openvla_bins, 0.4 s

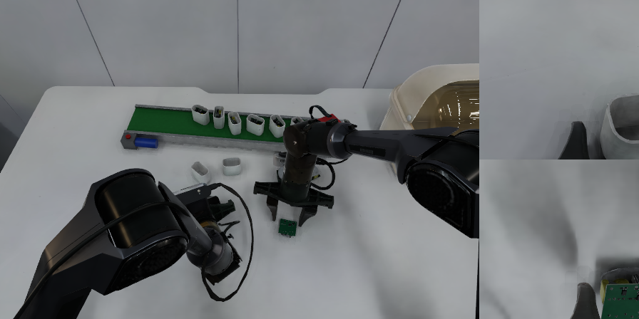R 109 129 697, -5 76 64, 98 18 -13, 52. L -115 105 723, -38 -30 88, 91 -32 28, 61. Camera 677, 0 -58 -82

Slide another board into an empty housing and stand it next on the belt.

128 131 130 128 128 128 137 126 129 133 128 128 128 160
